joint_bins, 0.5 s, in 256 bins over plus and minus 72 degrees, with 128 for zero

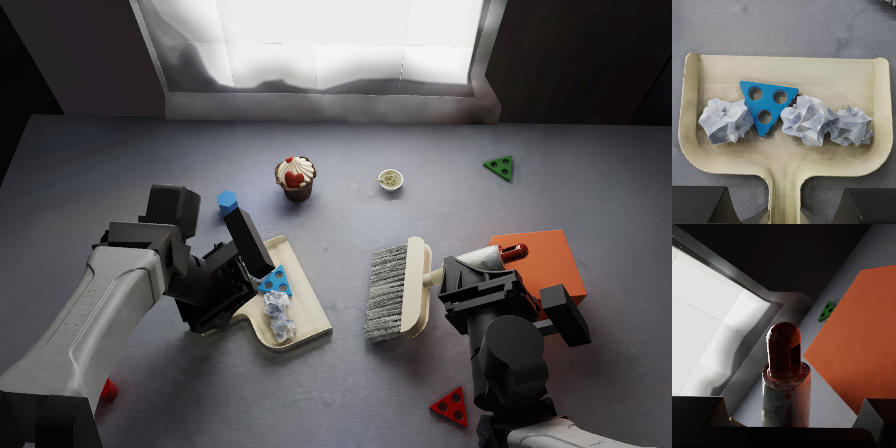R joints 12 114 45 59 19 58, 504 -160 94, 98 -12 -16, -20 -55 -81, 31. L joints -6 135 110 -52 22 56, 481 171 16, 17 -39 -91, -91 -42 1, 22. Camera 154 7 771, 54 -1 -84, -3 -100 0

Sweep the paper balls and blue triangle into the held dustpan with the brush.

130 136 126 136 133 135 0 128 127 127 129 128 128 0
